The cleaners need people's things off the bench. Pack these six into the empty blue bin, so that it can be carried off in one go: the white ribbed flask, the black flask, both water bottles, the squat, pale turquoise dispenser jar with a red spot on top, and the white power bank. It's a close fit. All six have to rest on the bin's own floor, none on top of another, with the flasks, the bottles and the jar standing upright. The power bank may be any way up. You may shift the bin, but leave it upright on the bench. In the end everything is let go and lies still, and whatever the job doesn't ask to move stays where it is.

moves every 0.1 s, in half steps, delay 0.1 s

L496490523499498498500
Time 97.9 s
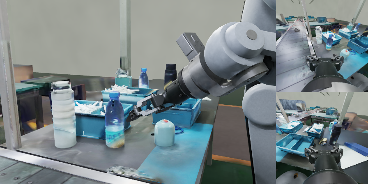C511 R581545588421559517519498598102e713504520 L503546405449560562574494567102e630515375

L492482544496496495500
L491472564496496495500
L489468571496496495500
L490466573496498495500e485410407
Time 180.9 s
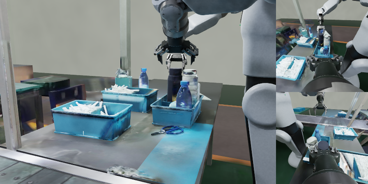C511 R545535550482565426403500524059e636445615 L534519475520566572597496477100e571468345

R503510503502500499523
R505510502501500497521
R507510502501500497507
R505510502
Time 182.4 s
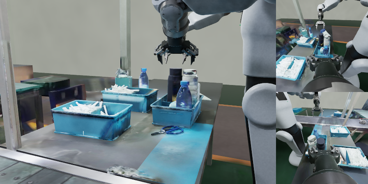C511 R544526569473565429406500535081e645444615 L534519475520566572597496477100e571468345

R480508570500528500500
R480508570500528500500
R480508570499528498500
R480508570499528498500
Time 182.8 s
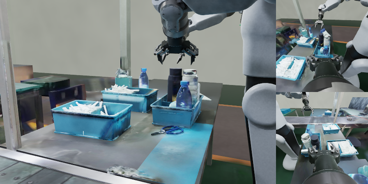C511 R540527580462565435414500550081e649445615 L534519475520566572597496477100e571468345

R481510572500528500500
R482510569500526500500
R482510569499526498500
R482510569499528498500
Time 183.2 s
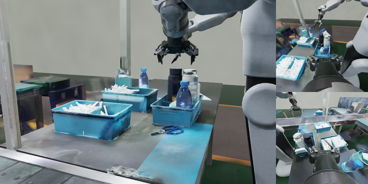C511 R535527594450565443424500565081e651446615 L534519475520566572597496477100e571468345

R483510571499528498500
R484510569500528500500
R482510569500528500500
R484510569499526498500
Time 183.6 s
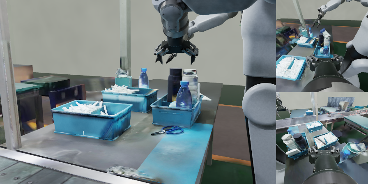C511 R529528607440565453438500579081e652447614 L534519475520566572597496477100e571468345

R482508569499526498500
R480508568502526499500
R481508566502526499500
R481506566500526500500
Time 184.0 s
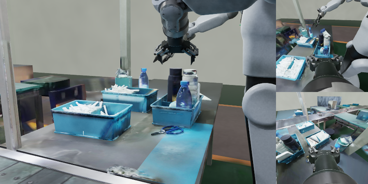C511 R525530621433565465454500589081e652448615 L534519475520566572597496477100e571468345

R481506561500524500500
R484506552500520500500
R488506539500516500500
R494504524499508498500
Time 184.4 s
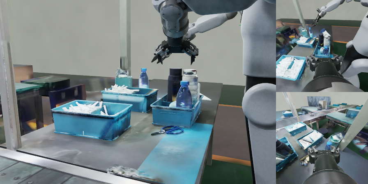C511 R521531634427565478470500596081e651448615 L534519475520566572597496477100e571468345

R497504519499508498500
R494502522500508500500
R495504519500508500500
R494502517500506500500
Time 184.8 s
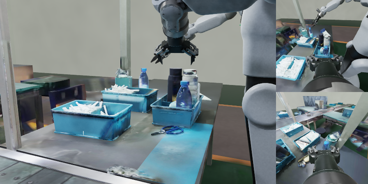C511 R520531638427565481476500597081e650448615 L534519475520566572597496477100e571468345

R496502512500506500500
R497502514
R498504512500504500500
R497502514500506500500
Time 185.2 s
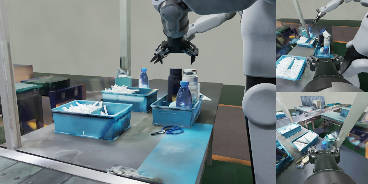C511 R519531640426565484479500598081e649448615 L534519475520566572597496477100e571468345

R497502510
R500502504
hold
hold
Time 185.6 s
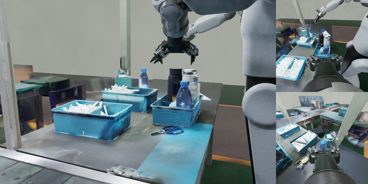C511 R518532641426565485481500598081e649449615 L534519475520566572597496477100e571468345

hold
hold
R486512497500500500490
R472524494500500500490
R462534491499500498483
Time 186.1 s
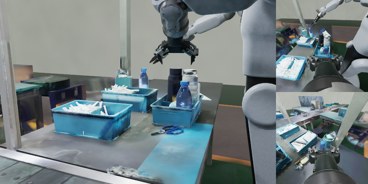C511 R517533641425565485481500598077e647449615 L534519475520566572597496477100e571468345

R459538495499500498488
R460538496502500499492
R464538495
R473528496
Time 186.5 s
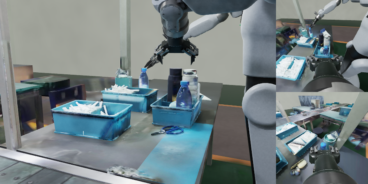C511 R508540640426565485481500598063e637451616 L534519475520566572597496477100e571468345

R480520497
R490510502500502500460
R496504501500500500460
R501502502500500500460
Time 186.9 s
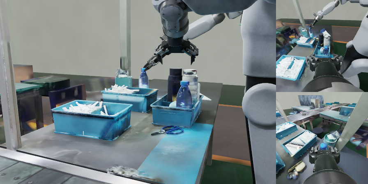C511 R505543639426565485481501598044e633452615 L534519475520566572597496477100e571468345

R501500502500500500466
R500500500500500500466
R500500500500500500466
R500476500
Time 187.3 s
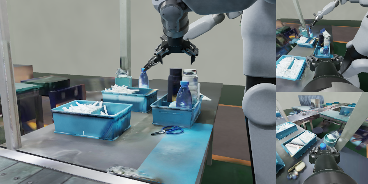C511 R505543639426565485481501598035e633452615 L534519475520566572597496477100e571468345

R500454500
R499416492
R502396482
R500392457501494504490
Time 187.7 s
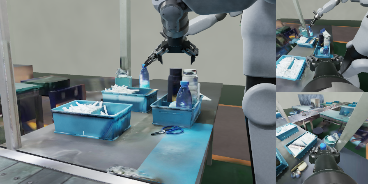C511 R506531637427567485481501598035e638448615 L534519475520566572597496477100e571468345

R499400438501490504490
R500416429499490503490
R501426431499490503490
R504444434501490502490
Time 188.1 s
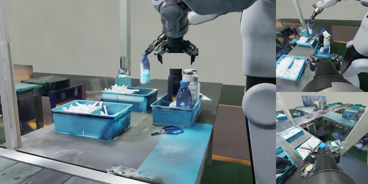C511 R507517626428566481476501597035e644444615 L534519475520566572597496477100e571468345

R503454437501490502490
R502468441499490503490
R502476452500490504490
R504484460501492502490
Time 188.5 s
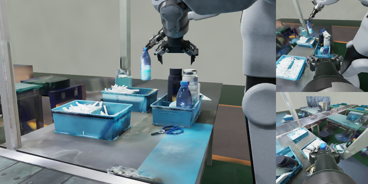C511 R507511614429566476469501595035e648442614 L534519475520566572597496477100e571468345

R502488478
R501490480501496502490
R502492482
R501490480501496502490
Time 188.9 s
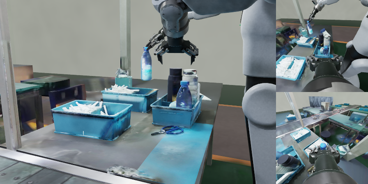C511 R508510608430566474465501594035e649442614 L534519475520566572597496477100e571468345

R500490483
R499490487
R499492487501498502490
R500490489
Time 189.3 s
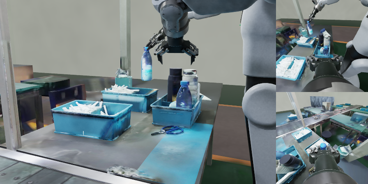C511 R509510605430566473464501593035e649442614 L534519475520566572597496477100e571468345

R500490489501498502490e499488498
R499490492e499488498
R499494496
R499496496
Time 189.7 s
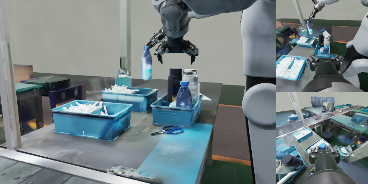C511 R509509604430566472463500593035e649441614 L534519475520566572597496477100e571468345

hold
R499496498
hold
R498496501
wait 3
R502498478498496501490
R503500454498492501490
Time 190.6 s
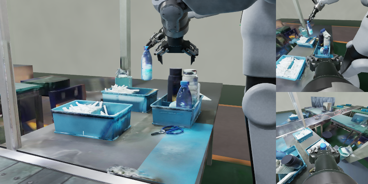C511 R509508603430566472463500593035e649440614 L534519475520566572597496477100e571468345

R508502432500488500490
R508500428500488500490
R509500425500488500490
R507498426500488500490
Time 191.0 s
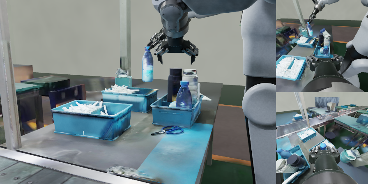C511 R510509591433566467456501590035e649440614 L534519475520566572597496477100e571468345

R509498425500486500490
R507498424501486502490
R507498424501486502490
R508498424500486500490
